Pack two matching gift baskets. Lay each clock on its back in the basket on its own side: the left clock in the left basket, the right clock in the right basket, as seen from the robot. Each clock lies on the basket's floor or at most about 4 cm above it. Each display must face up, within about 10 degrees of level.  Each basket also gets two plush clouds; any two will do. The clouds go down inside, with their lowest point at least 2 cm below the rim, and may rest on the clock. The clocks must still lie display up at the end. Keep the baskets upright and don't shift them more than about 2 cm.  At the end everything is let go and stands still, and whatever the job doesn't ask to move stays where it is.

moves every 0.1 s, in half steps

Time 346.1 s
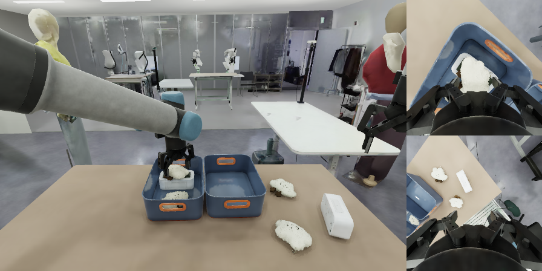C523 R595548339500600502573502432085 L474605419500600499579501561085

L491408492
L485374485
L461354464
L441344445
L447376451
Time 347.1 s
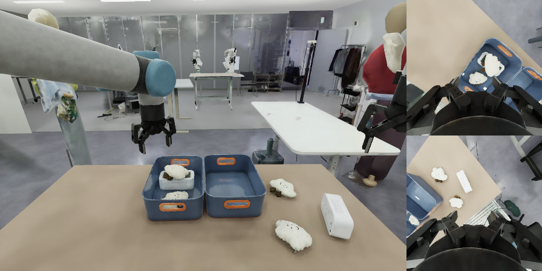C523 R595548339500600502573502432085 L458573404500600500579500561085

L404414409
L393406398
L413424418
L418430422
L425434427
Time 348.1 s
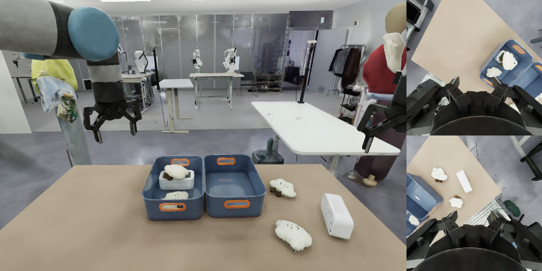C523 R595548339500600502573502432085 L437555384500600500579500561085

L488490488
L492494492
L495496496
L497498497
hold
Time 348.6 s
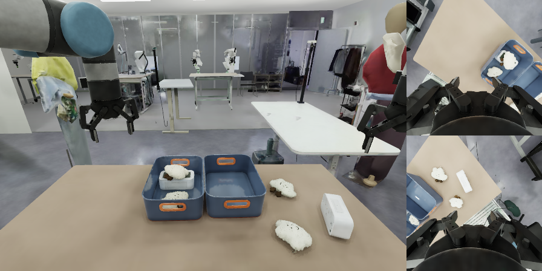C523 R595548339500600502573502432085 L436553383500600500579500561085

hold
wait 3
R502510510500498500500
R511536535500490500500
R522576570498478499500
R531626606498466499500
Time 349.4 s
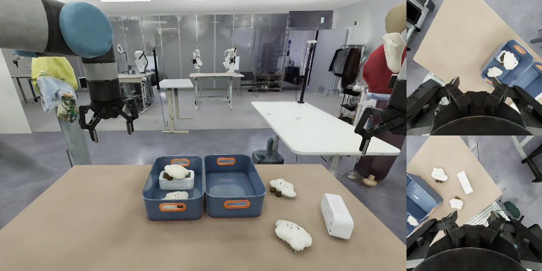C523 R596552342500600502575502434085 L436553383500600500579500561085

R534674630498454499500
R531712637496446498500
R521674604498456499500
R512684594498456499500
R505682576498458499500
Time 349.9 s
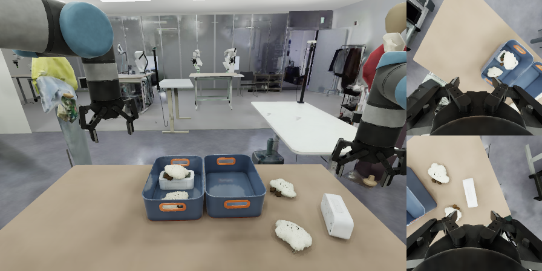C523 R600578360500600501589501454085 L436553383500600500579500561085

R500676563498460499500
R498648547498466499500
R496604529498476499500
R496564516498486499500
R497534507498492499500
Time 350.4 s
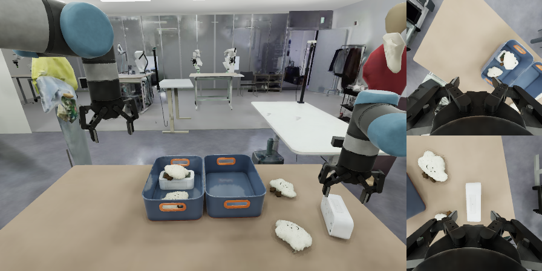C523 R600597367500600501595500468085 L436553383500600500579500561085

R498518504
R500510500
R498506499
hold
hold
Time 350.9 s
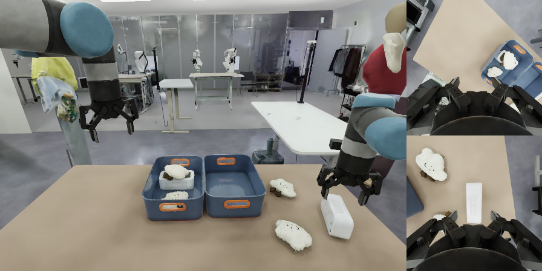C523 R600599368500600500595500469085 L436553383500600500579500561085

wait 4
R504508506
R504518510
R506528518
R509536521499498502500
R508538523
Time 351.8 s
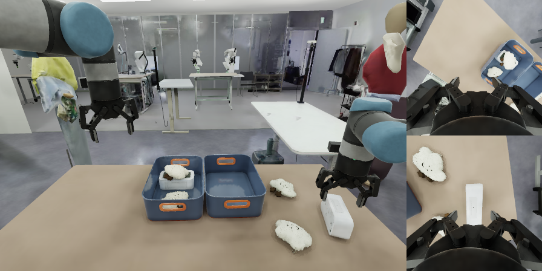C523 R600602369500600500595500469085 L436553383500600500579500561085

R507542518
R505544515
R504542510
R504532506
R503522503
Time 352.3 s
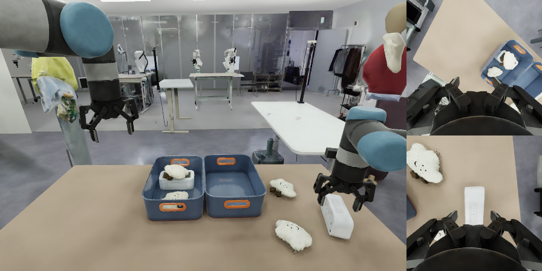C523 R601608371500600499595500470085 L436553383500600500579500561085

R501514503
R502508501
R502504501500502500460
R502500501500502500460
R500498500500500500460
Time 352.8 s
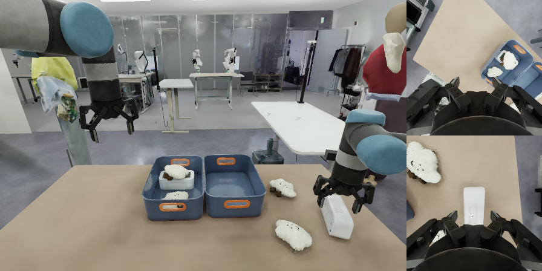C523 R601610371500600499595500470078 L436553383500600500579500561085

hold
R500496500500500500460
R500496500500500500460
R500496500500500500460
R500496500502500501460
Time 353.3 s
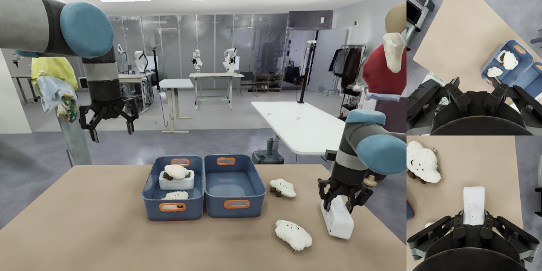C523 R601610371500600499595500470043 L436553383500600500579500561085

R499498502502500501460
R501498503502500501460
R499500502500500500460
hold
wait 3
R497476501
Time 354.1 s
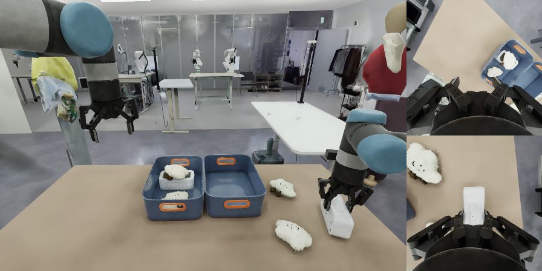C523 R601610371499600500595501470043 L436553383500600500579500561085

R495450502
R473416508492512492490
R453388515482524486490
R417378528474536480490
R387376537469544476490
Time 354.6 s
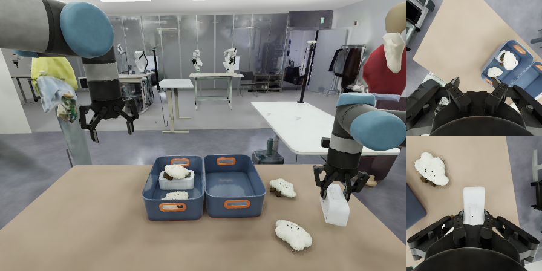C523 R596598373503600493592494462043 L436553383500600500579500561085

R404404531475536481490
R390410534474538478490
R380410536473540478490
R365404543469544476490
R352396546466548473490
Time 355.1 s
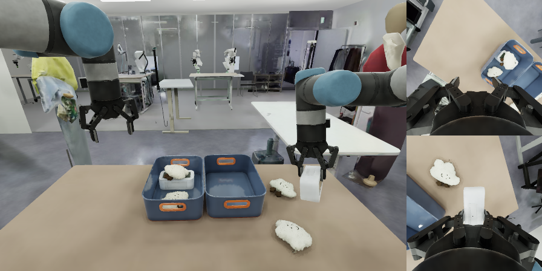C523 R581585378510597479582480447043 L436553383500600500579500561085

R383420535473536478490
R379418536473538478490
R376414537471540477490
R363406542467544475490
R351398545465548474490
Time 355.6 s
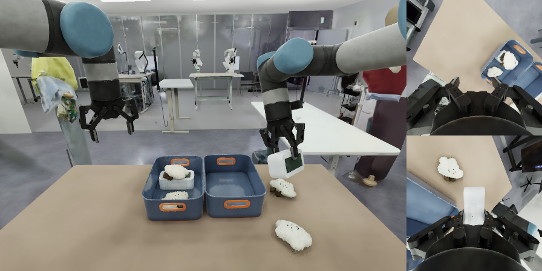C523 R559569385515590459564459435043 L436553383500600500579500561085

R381420534472538479490
R392428530475534481490
R401434528477530484490
R416446523480526485490
R428454522483522489490
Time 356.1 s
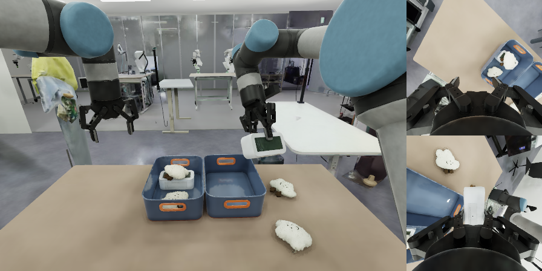C523 R543558390515582445547445431043 L436553383500600500579500561085

R446466514489516491490
R461478510492512494490
R476486505495508496490
R486494503496504498490
R490498502
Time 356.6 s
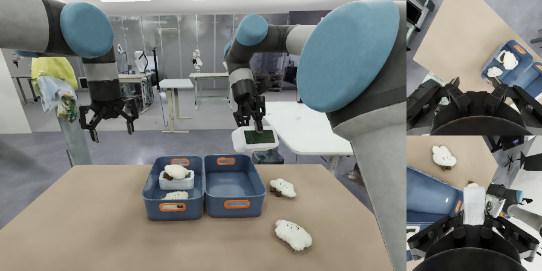C523 R538554392515579440541440431043 L436553383500600500579500561085

R495500502
hold
hold
hold
hold
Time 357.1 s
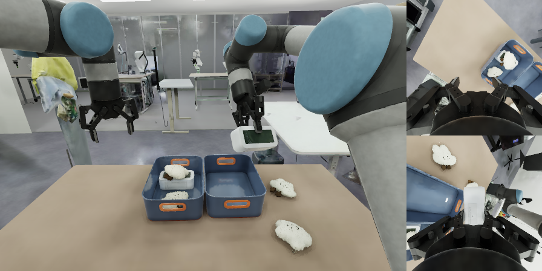C523 R537554392514579440540440431043 L436553383500600500579500561085

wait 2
R493528506496508498490
R473602519485524489490
R449696528470544479490
R429780529457562469490
R439742522462554473490
R439754511461554468490
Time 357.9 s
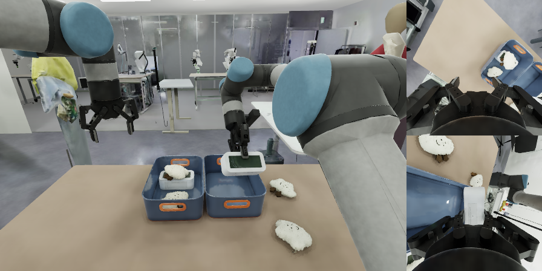C523 R530582396507567427519427435043 L436553383500600500579500561085

R450710501466544473490
R464652498476532479490
R477598497484520487490
R488554497492510492490
R494526500495506496490
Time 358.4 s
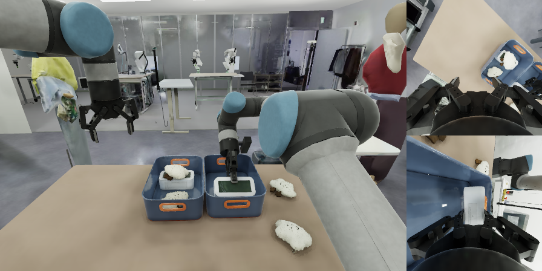C523 R525603396501558418502418442043 L436553383500600500579500561085

R497512501
R499506502
hold
hold
hold
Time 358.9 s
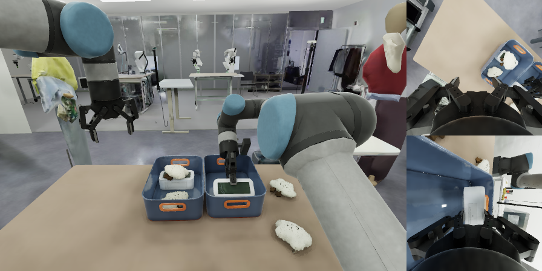C523 R524605396501557418500418443043 L436553383500600500579500561085

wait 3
R503508499
R503520499502498501490
R503518499502498501540
R503516499502498501540
R503510499502498501540
R501506498500500500540
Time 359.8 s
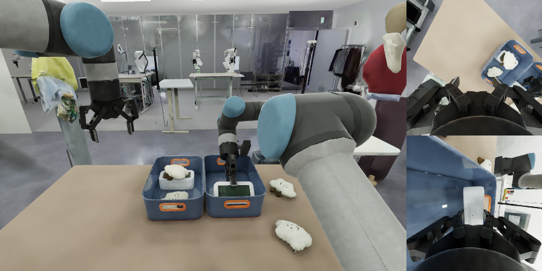C523 R524607396501557418501418443056 L436553383500600500579500561085

R501502498500500500537
R501500498500500500522
R501500498500500500506
hold
hold
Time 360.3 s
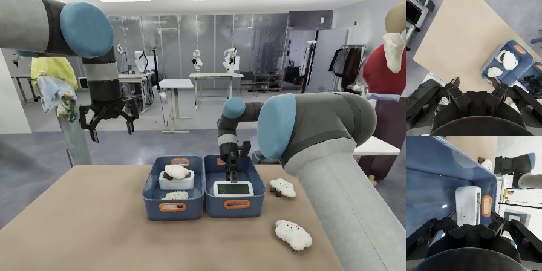C523 R525607395501557418501418443085 L436553383500600500579500561085

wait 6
R501500513
R500500526
R500500530
R499494539513500501500
R499488543523500501500
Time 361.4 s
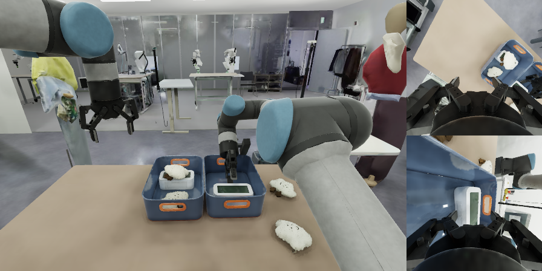C523 R525606399501559419501419441085 L436553383500600500579500561085

R501464533522500500500
R504440521518500499500
R518412493529500499500
R533390468539500499500
R556384435552500500500
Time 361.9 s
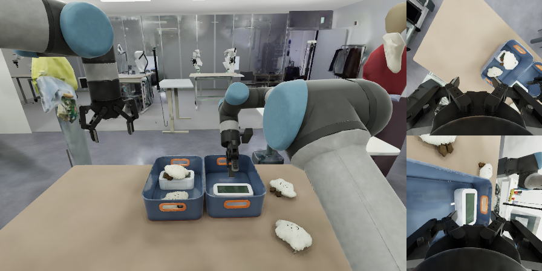C523 R526596401501570428501428430085 L436553383500600500579500561085

R576386408560500502500
R581400400560500502500
R582412398556500500500
R567434413546500500500
R554450429535500500500
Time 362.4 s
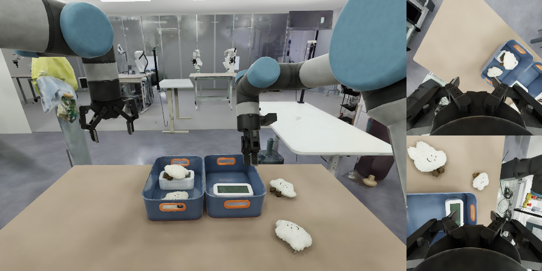C523 R537581387500587452501452413085 L436553383500600500579500561085

R538466451524500499500
R526478465517500501500
R515488480511500500500
R509494489
R504498495
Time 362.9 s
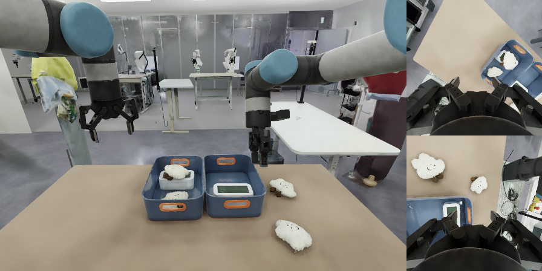C523 R541577382500591460501460409085 L436553383500600500579500561085

hold
hold
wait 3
R503504499
R508516497503506497500
R517532492509514495500
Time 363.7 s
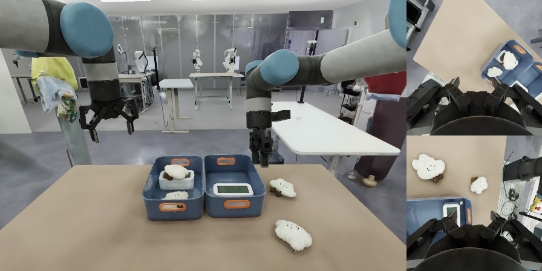C523 R542577382500592460501460408085 L436553383500600500579500561085

R525552487517524492500
R535570478522534490500
R544584469527544488500
R550594458531550487500
R553600446534556486500
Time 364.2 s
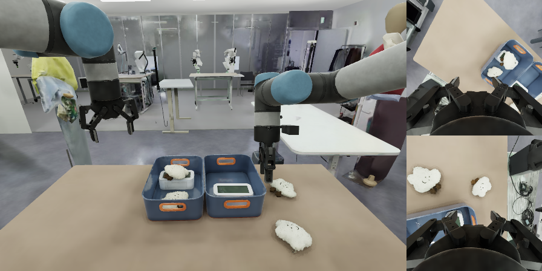C523 R546587379500595470485470406085 L436553383500600500579500561085

R555602436536560487500
R555600426537560490500
R553592420536560491500
R550582419534556492500
R543570423531550494500
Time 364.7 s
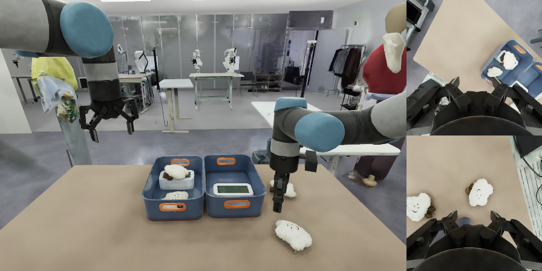C523 R555603368499600490453491412085 L436553383500600500579500561085

R535556432524542495500
R524540447519532497500
R517524466512520498500
R509514480506512500500
R504506491503506499500
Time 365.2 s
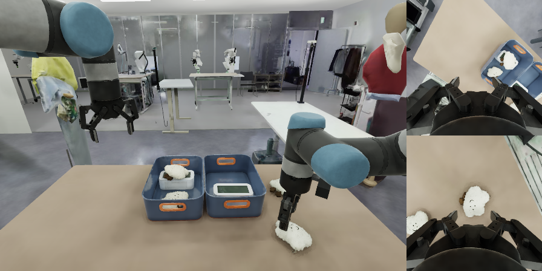C523 R559609360500600499440500420085 L436553383500600500579500561085

R502502496
hold
hold
hold
hold
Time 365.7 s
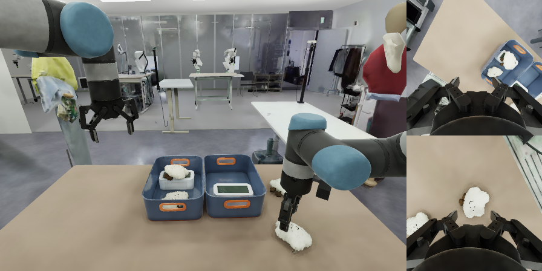C523 R559609360500600500439500421085 L436553383500600500579500561085

R497512501
R497524503502500501500
R498536506
R498534504
R499538502
R497542501
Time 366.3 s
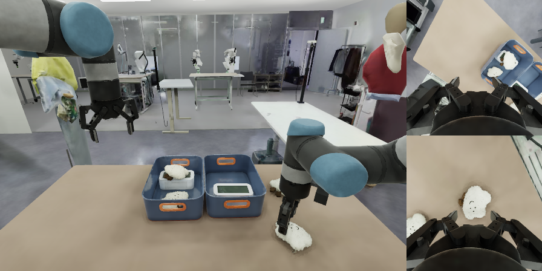C523 R559613361500600501439501421085 L436553383500600500579500561085

R498546499
R498550499
R498552499
R498540499
R498528499
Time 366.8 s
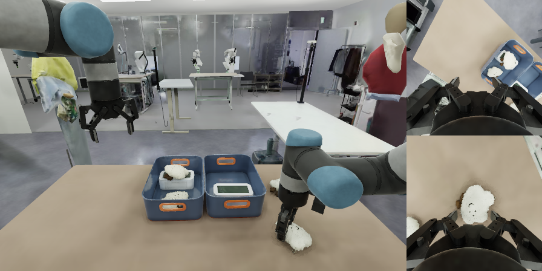C523 R559619361500600501439501421085 L436553383500600500579500561085

R498518499
R498510499
R499506497497502501460
R499504497497502501460
R499502497499502502460
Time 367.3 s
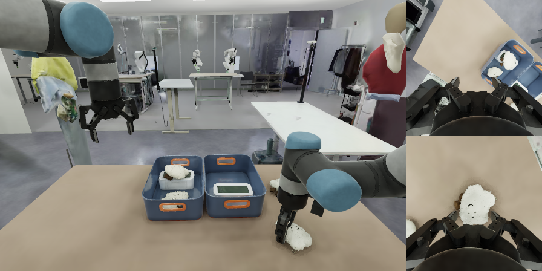C523 R559621361500600500439500421085 L436553383500600500579500561085

hold
R500500500500500500460
R502498501500500500460
R502498501500500500460
R502498501500500500460
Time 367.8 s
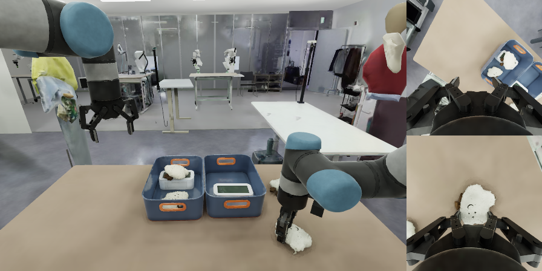C523 R559621360500600500438500421058 L436553383500600500579500561085

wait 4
R499472502
R499448502
R499408502500516500490
R499376502500534500490
R490350519500548500490
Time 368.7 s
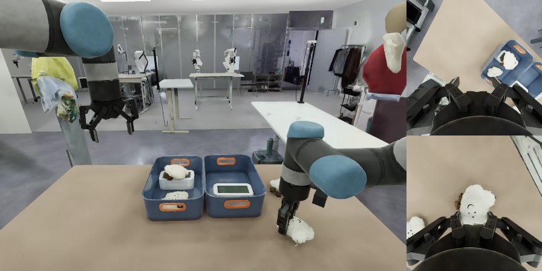C523 R559614361500600500436500423058 L436553383500600500579500561085

R480332537500560500490
R463338571500566500490
R467376562500552500490
R454386583500552500490
R445396600500554500490
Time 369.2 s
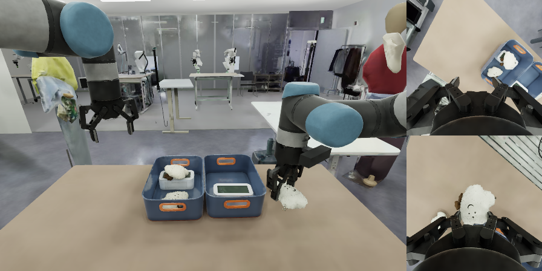C523 R555590370500600500415500447058 L436553383500600500579500561085

R434396620500558500490
R428396635500564500490
R441422608500550500490
R438420611500552500490
R436420616500548500490
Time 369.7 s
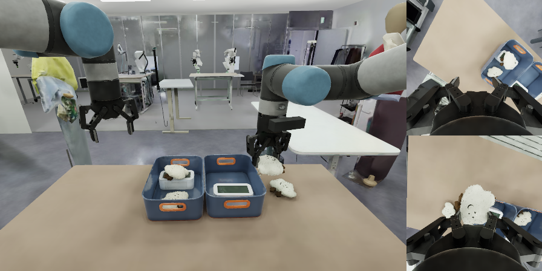C523 R547577386500600500404500472058 L436553383500600500579500561085

R430410629500550500490
R431412627498538499490
R434418620498526499490
R446434597498514499490
R457450575500506500490
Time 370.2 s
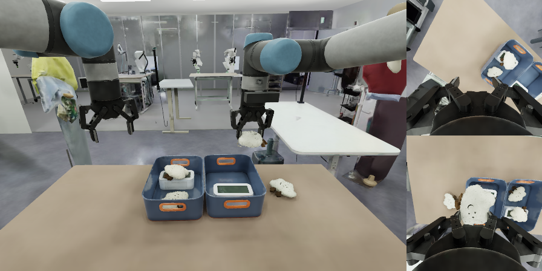C523 R537563405500600500400500492058 L436553383500600500579500561085

R469466552
R476478536
R484490522
R488496512
R493500506
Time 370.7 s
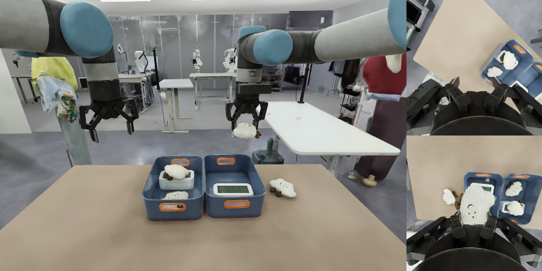C523 R534559411500600501400500492058 L436553383500600500579500561085

R494502504
R495504502
R496504500
R496504500
R496504500
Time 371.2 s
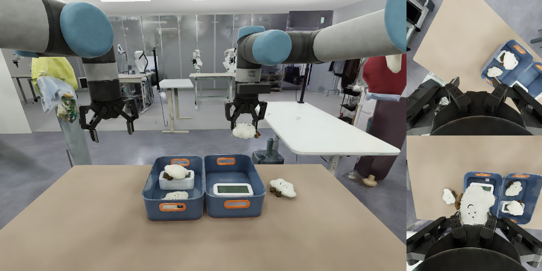C523 R534559411500600500400500492058 L436553383500600500579500561085

hold
hold
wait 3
R497522512
R486584538
R472672571
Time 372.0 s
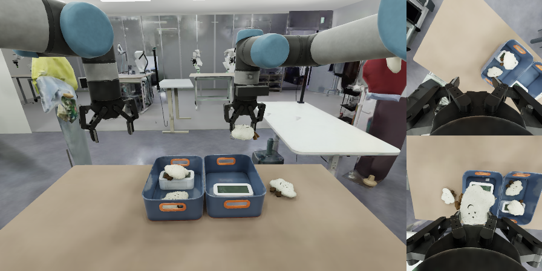C523 R533563413500600500400500492058 L436553383500600500579500561085

R459758591
R464728576
R461764571
R472696545
R472706536
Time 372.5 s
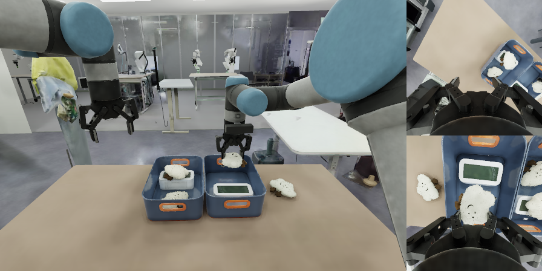C523 R527597424500600501400500492058 L436553383500600500579500561085

R477676523
R485632515
R491588507
R495550502
R498528499
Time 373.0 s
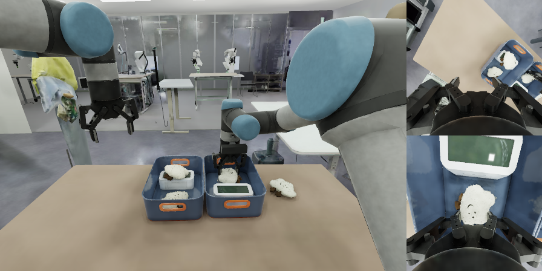C523 R525614427500600501400500492058 L436553383500600500579500561085

R499514497
R501508498
hold
hold
hold
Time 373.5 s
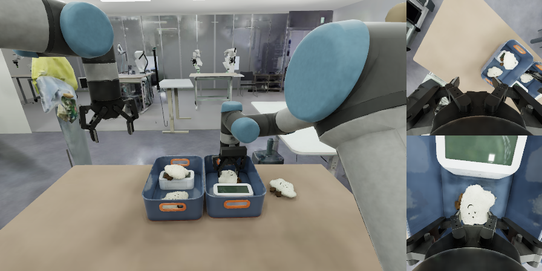C523 R525617427500600500400500492058 L436553383500600500579500561085

R501496498
R500496500
R500496500
R500496500
R500496500
R500496500
R500496500
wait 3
R500500500498500499527
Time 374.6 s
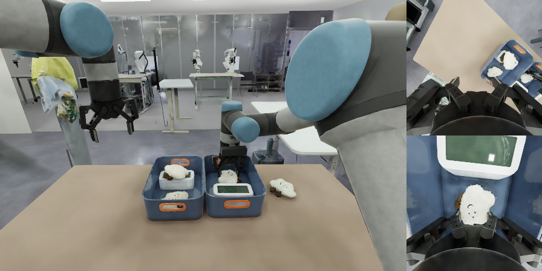C523 R525616427500600500400500492058 L436553383500600500579500561085

R500500500498500499527
R499500502498500499527
R499500502500500500527
R499500502500500500524
R499502502500500500509
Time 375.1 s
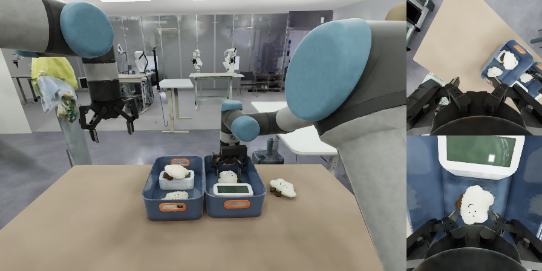C523 R525616427500600500400500492085 L436553383500600500579500561085

R499476502
R500450500
R512412498
R523376497
R553356492
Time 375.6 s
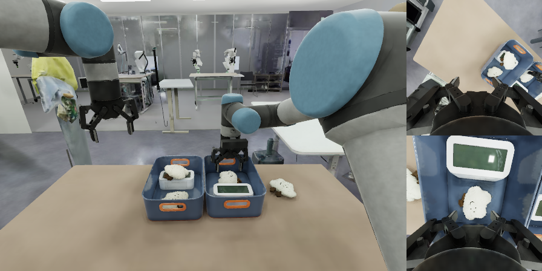C523 R525608427500600499400500492085 L436553383500600500579500561085

R583344488
R575378488
R599388486502482501500
R617396480500466500500
R626406479500456500500
